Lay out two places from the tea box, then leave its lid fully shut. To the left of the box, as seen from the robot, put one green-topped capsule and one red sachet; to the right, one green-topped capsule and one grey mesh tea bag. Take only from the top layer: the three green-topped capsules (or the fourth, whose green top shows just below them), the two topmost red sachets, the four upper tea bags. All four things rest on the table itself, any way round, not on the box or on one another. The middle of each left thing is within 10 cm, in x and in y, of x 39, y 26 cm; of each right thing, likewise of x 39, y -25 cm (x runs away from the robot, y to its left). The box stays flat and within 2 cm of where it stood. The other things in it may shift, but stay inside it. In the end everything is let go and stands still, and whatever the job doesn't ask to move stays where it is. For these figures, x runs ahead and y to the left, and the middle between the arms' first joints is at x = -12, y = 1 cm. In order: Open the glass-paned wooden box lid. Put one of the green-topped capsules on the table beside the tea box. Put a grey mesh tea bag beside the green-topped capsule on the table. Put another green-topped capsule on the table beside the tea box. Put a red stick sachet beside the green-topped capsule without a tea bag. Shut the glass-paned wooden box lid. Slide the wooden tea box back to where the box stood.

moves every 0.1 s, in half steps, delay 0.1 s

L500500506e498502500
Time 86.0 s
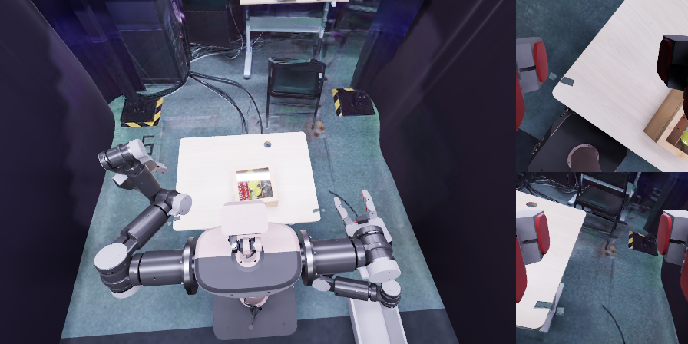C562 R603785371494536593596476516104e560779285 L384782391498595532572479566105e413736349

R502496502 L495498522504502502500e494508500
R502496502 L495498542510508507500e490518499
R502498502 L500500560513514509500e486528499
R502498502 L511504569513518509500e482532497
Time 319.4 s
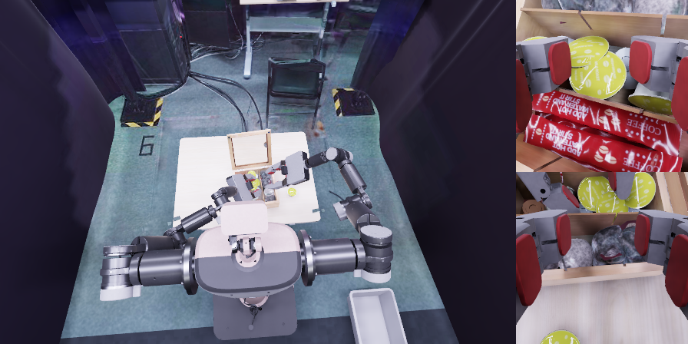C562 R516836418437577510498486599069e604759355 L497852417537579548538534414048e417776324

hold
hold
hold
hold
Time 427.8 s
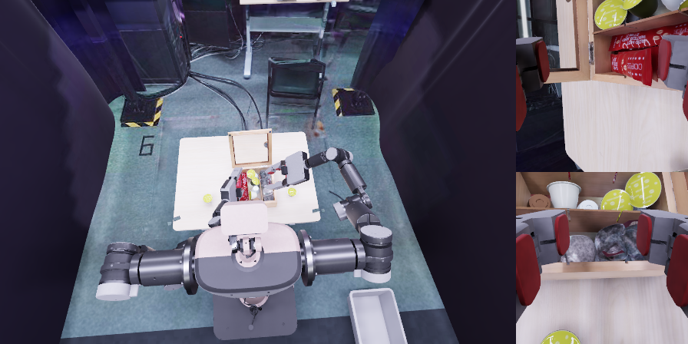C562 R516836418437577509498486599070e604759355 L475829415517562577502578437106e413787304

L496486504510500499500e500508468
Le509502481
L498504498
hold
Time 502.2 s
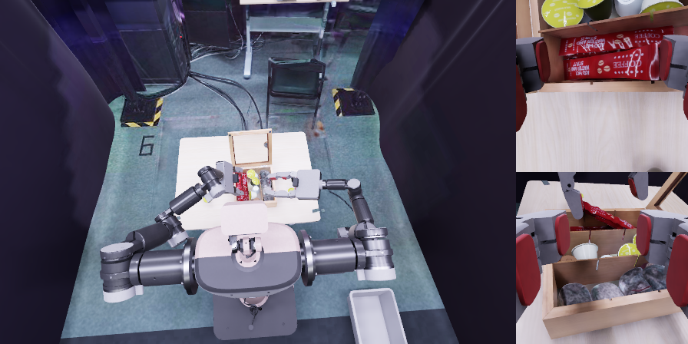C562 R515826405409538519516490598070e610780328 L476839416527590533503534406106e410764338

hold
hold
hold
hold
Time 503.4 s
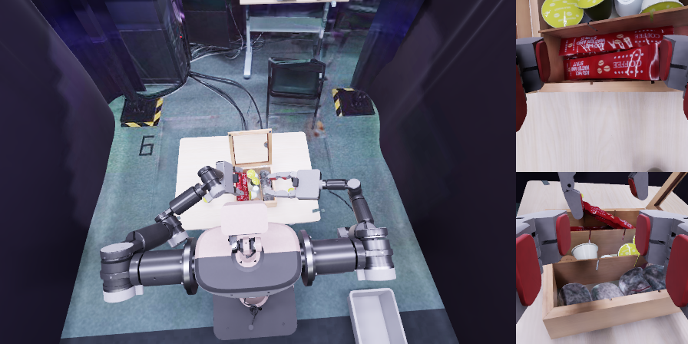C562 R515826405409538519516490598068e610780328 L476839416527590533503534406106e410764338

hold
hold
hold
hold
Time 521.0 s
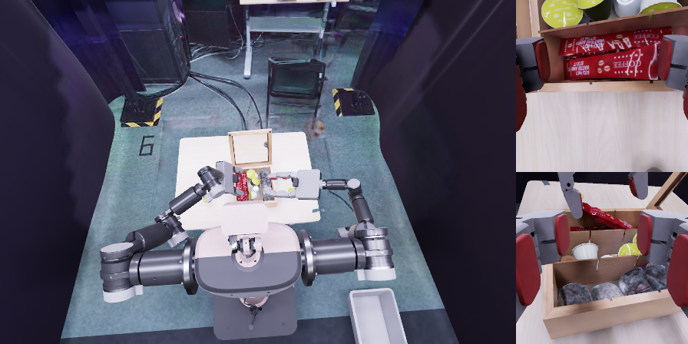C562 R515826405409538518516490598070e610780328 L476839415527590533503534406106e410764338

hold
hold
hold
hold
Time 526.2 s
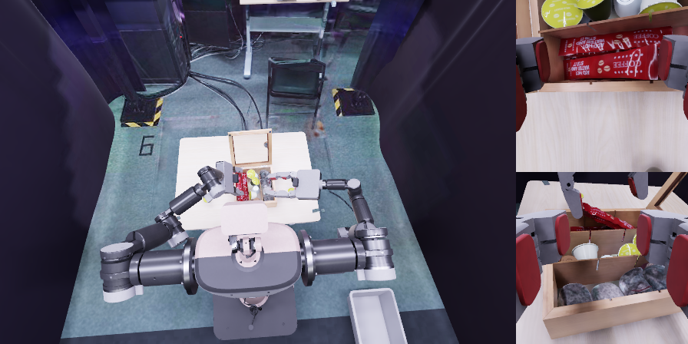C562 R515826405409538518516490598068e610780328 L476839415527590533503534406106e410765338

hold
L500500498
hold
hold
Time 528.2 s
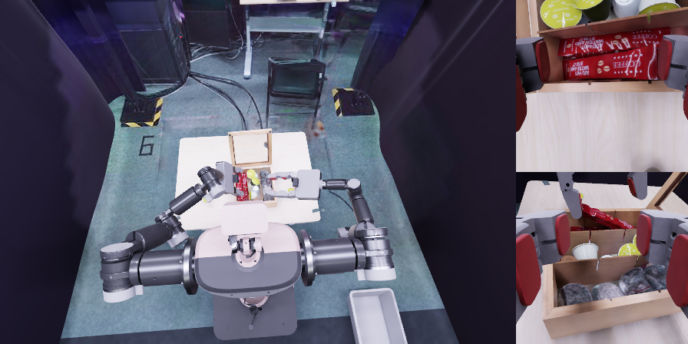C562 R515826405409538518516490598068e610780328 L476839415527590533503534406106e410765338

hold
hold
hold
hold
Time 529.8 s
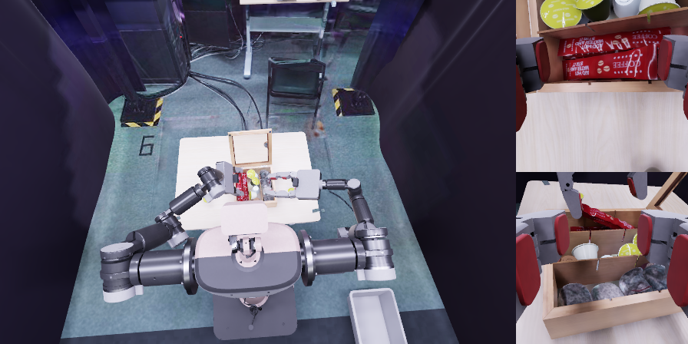C562 R515826405409538518516490598070e610780328 L476839415527590533503534406106e410765338

hold
hold
hold
hold
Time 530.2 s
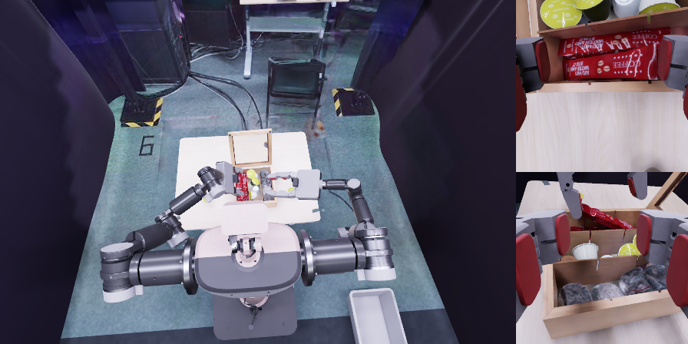C562 R515826405409538518516490598068e610780328 L476839415527590533503534406106e410765338

hold
hold
hold
hold
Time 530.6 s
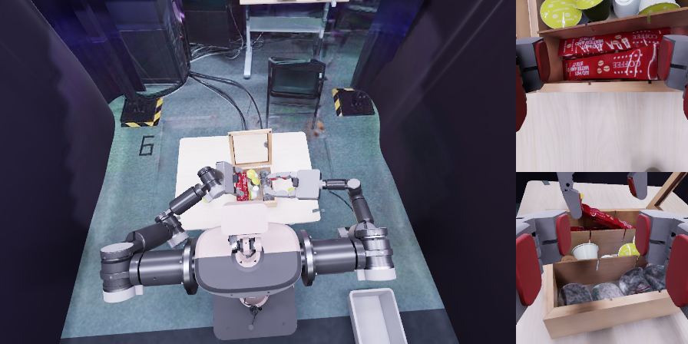C562 R515826405409538518516490598068e610780328 L476839415527590533503534406106e410765338

hold
hold
hold
hold
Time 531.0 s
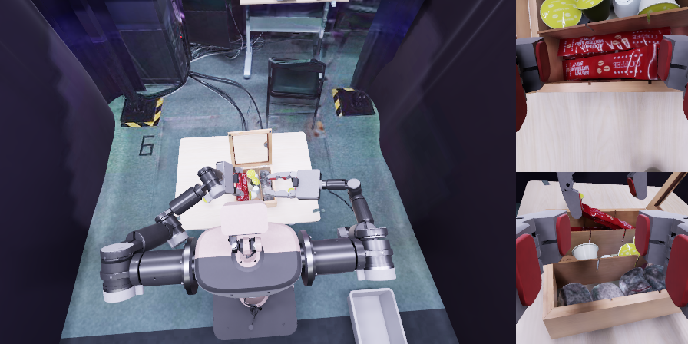C562 R515826405409538518516490598069e610780328 L476839415527590533503534406106e410765338

hold
hold
hold
hold
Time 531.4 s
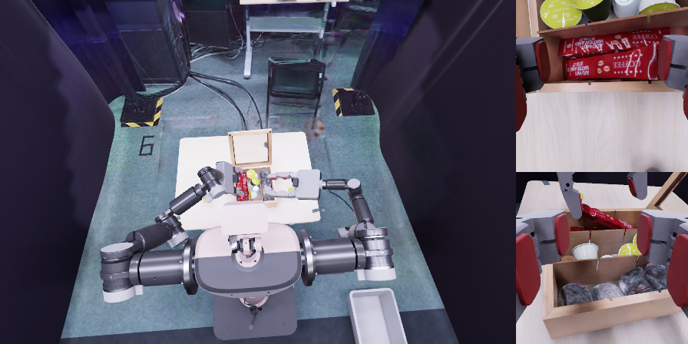C562 R515826405409538518516490598071e610780328 L476839415527590533503534406106e410765338

hold
hold
hold
hold
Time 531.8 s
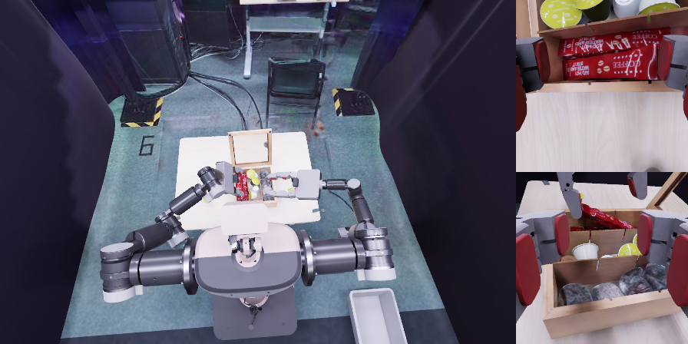C562 R515826405409538518516490598069e610780328 L476839415527590533503534406106e410765338

hold
hold
hold
hold
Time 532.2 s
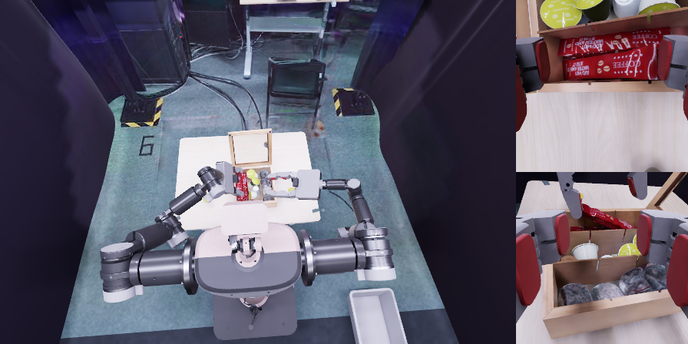C562 R515826405409538518516490598068e610780328 L476839415527590533503534406106e410765338

hold
hold
hold
hold
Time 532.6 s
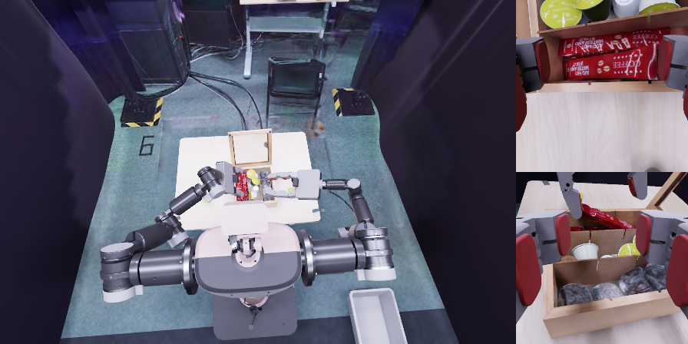C562 R515826405409538518516490598068e610780328 L476839415527590533503534406106e410765338

hold
hold
hold
hold
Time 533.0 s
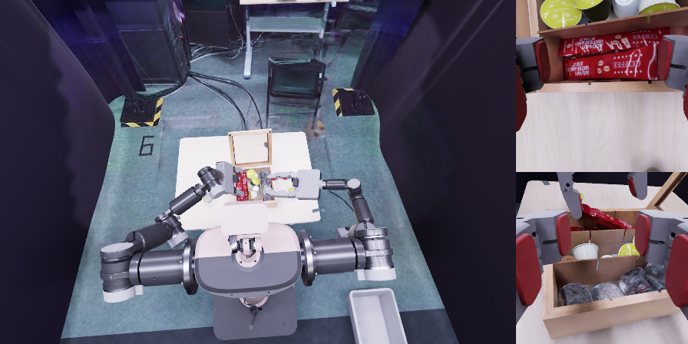C562 R515826405409538518516490598070e610780328 L476839415527590533503534406106e410765338

hold
hold
hold
hold
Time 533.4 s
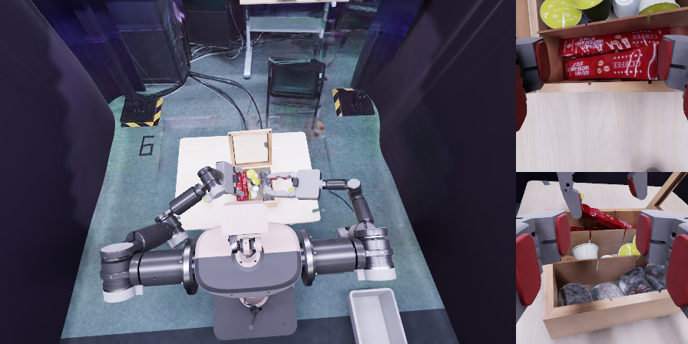C562 R515826405409538518516490598070e610780328 L476839415527590533503534406106e410765338

hold
hold
hold
hold
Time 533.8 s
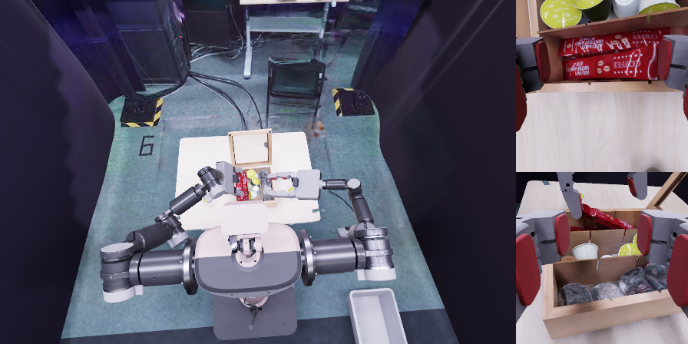C562 R515826405409538518516490598070e610780328 L476839415527590533503534406106e410765338

hold
hold
hold
hold
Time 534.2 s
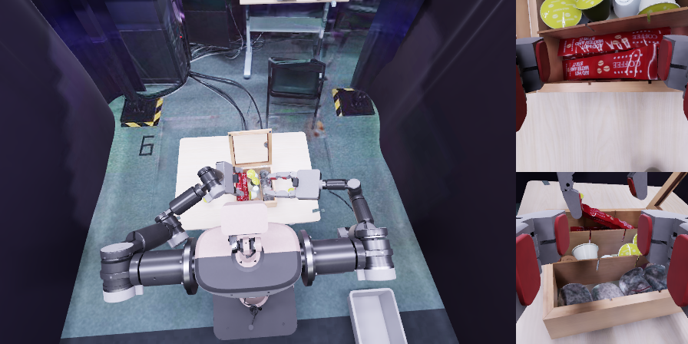C562 R515826405409538518516490598070e610780328 L476839415527590533503534406106e410765338

hold
hold
L500498498
hold
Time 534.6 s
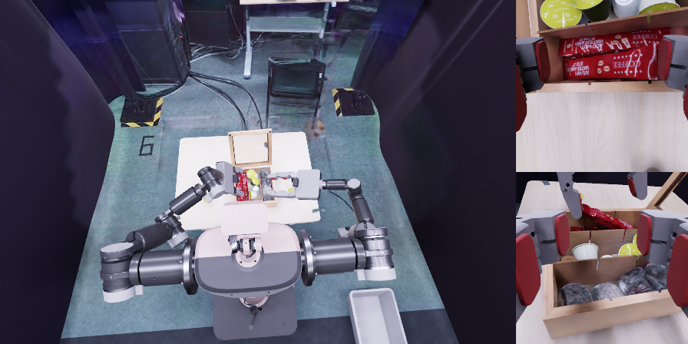C562 R515826405409538518516490598068e610780328 L476838415527590533503534406106e410765338

hold
hold
hold
hold
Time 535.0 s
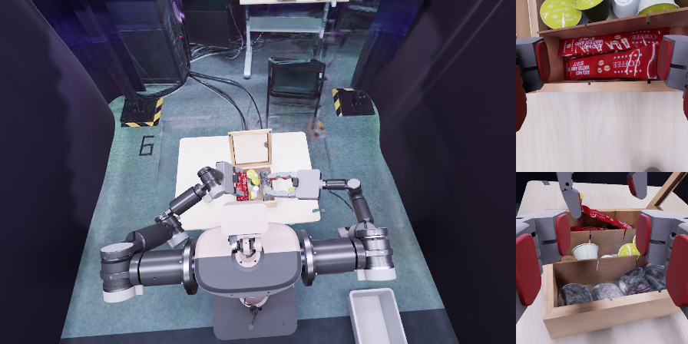C562 R515826405409538518516490598068e610780328 L476838415527590533503534406106e410765338

hold
hold
hold
hold
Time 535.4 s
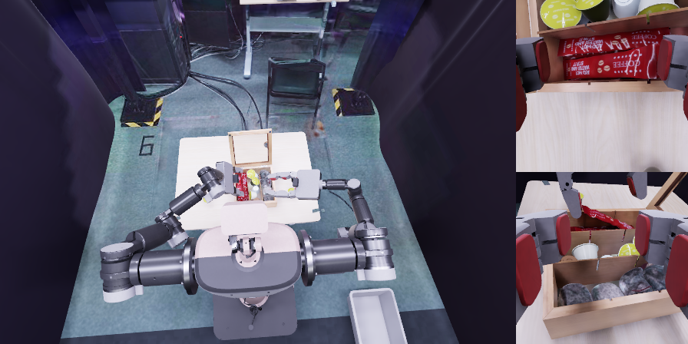C562 R515826405409538518516490598069e610780328 L476838415527590533503534406106e410765338

hold
hold
hold
hold
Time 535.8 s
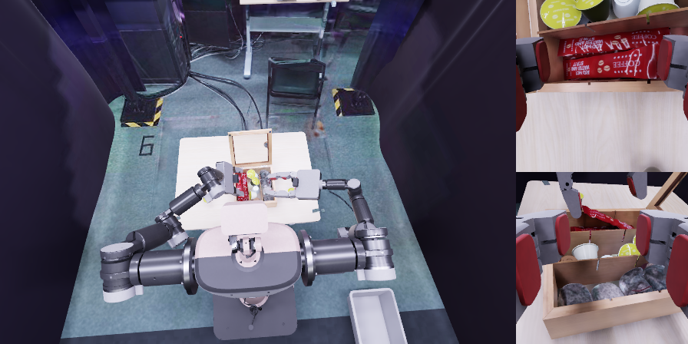C562 R515826405409538518516490598070e610780328 L476838415527590533503534406106e410765338

hold
hold
hold
hold
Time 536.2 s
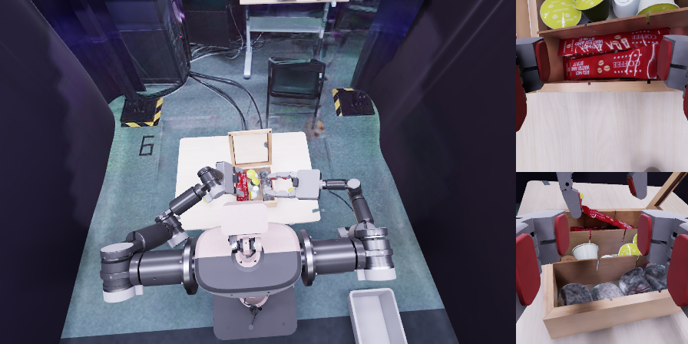C562 R515826405409538518516490598070e610780328 L476838415527590533503534406106e410765338

hold
hold
hold
hold
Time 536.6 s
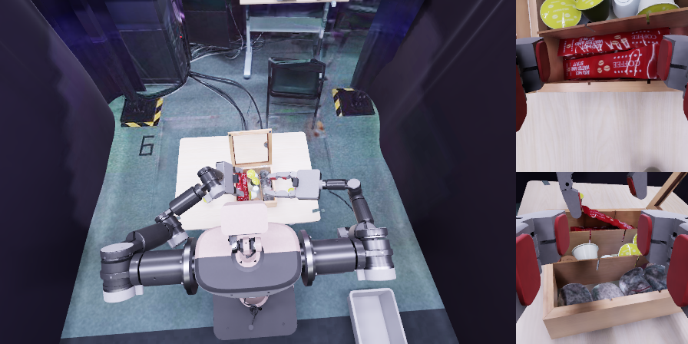C562 R515826405409538518516490598069e610780328 L476838415527590533503534406106e410765338

hold
hold
hold
hold
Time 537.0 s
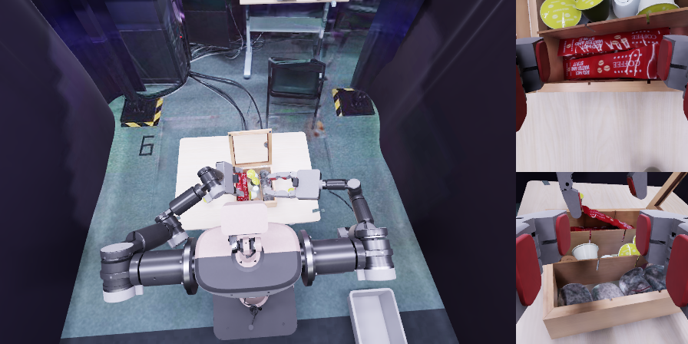C562 R515826405409538518516490598068e610780328 L476838415527590533503534406106e410765338

hold
hold
hold
hold
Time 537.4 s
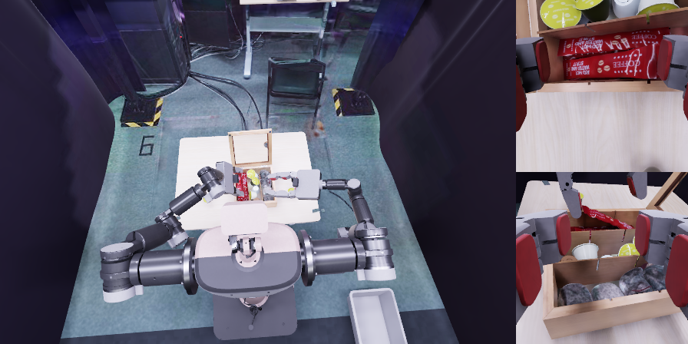C562 R515826405409538518516490598068e610780328 L476838415527590533503534406106e410765338

hold
hold
hold
hold
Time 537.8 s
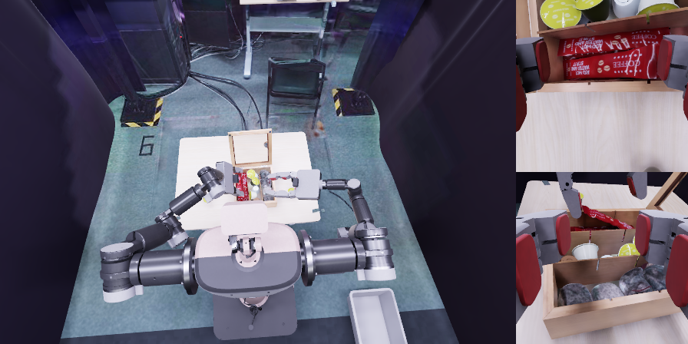C562 R515826405409538518516490598069e610780328 L476838415527590533503534406106e410765338

hold
hold
hold
hold
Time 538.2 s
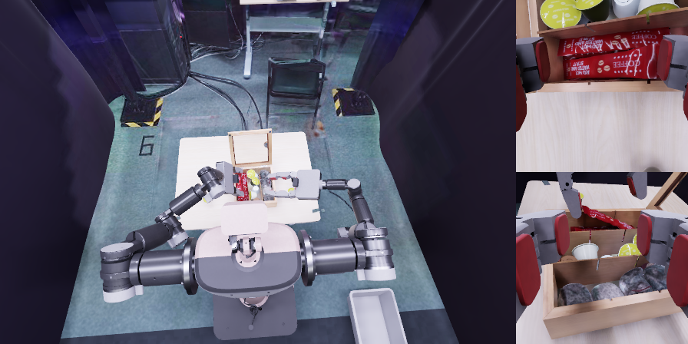C562 R515826405409538518516490598070e610780328 L476838415527590533503534406106e410765338

hold
hold
hold
hold
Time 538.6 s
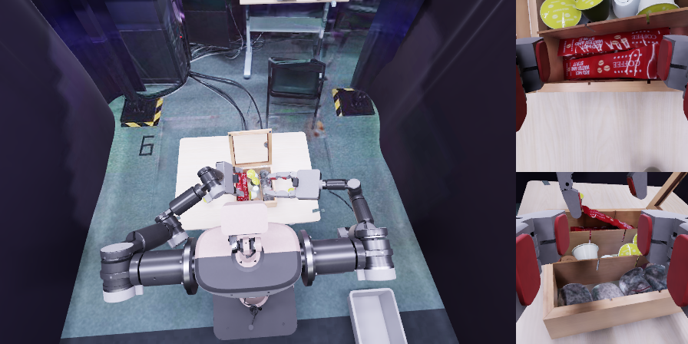C562 R515826405409538518516490598068e610780328 L476838415527590533503534406106e410765338

hold
hold
hold
hold
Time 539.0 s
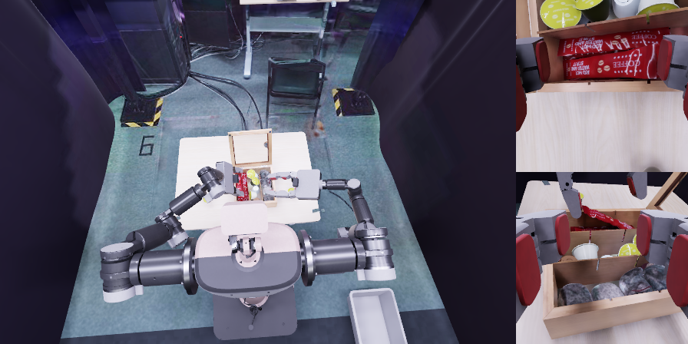C562 R515826405409538518516490598068e610780328 L476838415527590533503534406106e410765338

hold
hold
hold
hold
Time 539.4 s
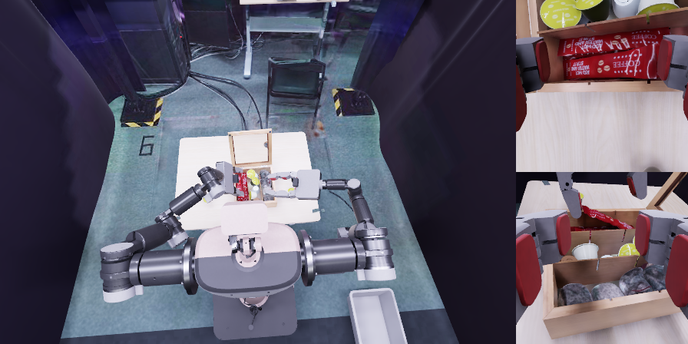C562 R515826405409538518516490598069e610780328 L476838415527590533503534406106e410765338

hold
hold
hold
hold
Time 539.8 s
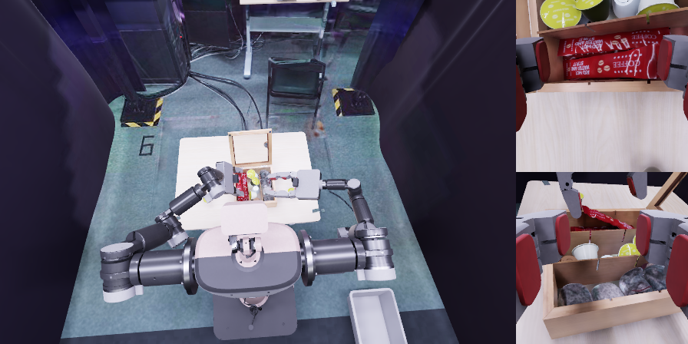C562 R515826405409538518516490598070e610780328 L476838415527590533503534406106e410765338

hold
hold
hold
hold
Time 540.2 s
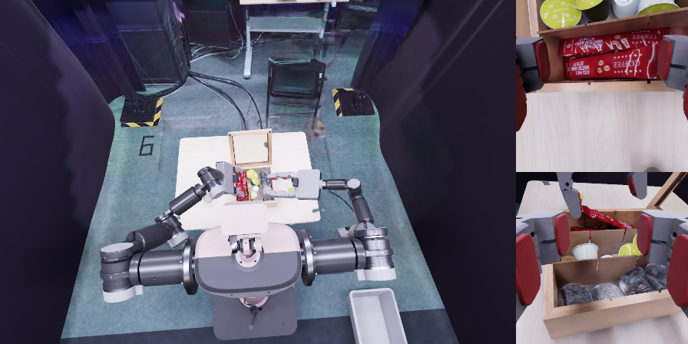C562 R515826405409538518516490598071e610780328 L476838415527590533503534406106e410765338

hold
hold
hold
hold
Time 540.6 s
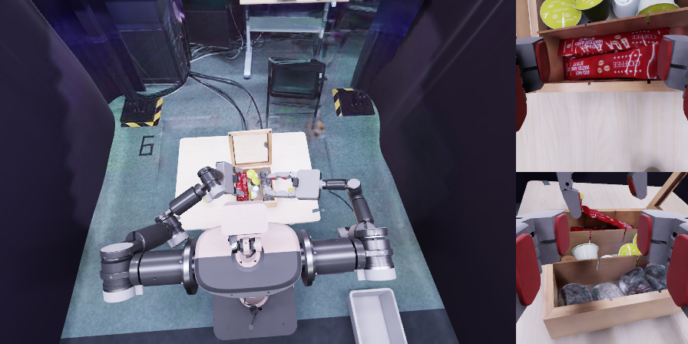C562 R515826405409538518516490598069e610780328 L476838415527590533503534406106e410765338

hold
hold
hold
hold
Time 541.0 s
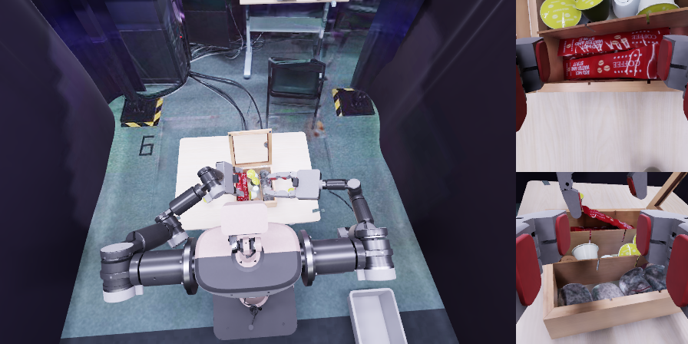C562 R515826405409538518516490598068e610780328 L476838415527590533503534406106e410765338

hold
hold
hold
hold
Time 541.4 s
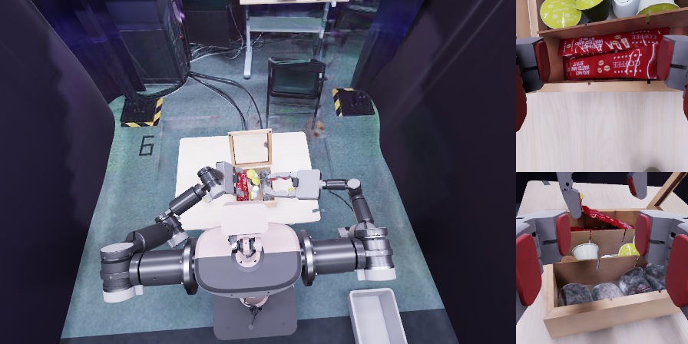C562 R515826405409538518516490598069e610780328 L476838415527590533503534406106e410765338

hold
hold
hold
hold
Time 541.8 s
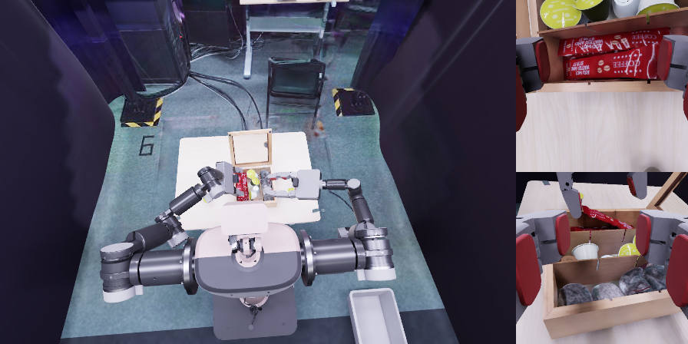C562 R515826405409538518516490598070e610780328 L476838415527590533503534406106e410765338

hold
hold
hold
hold
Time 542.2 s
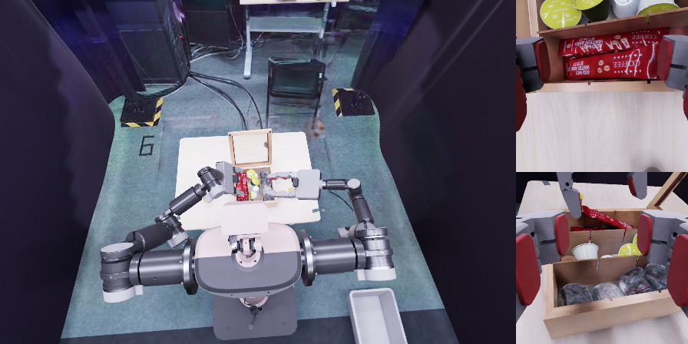C562 R515826405409538518516490598070e610780328 L476838415527590533503534406106e410765338

hold
hold
hold
hold
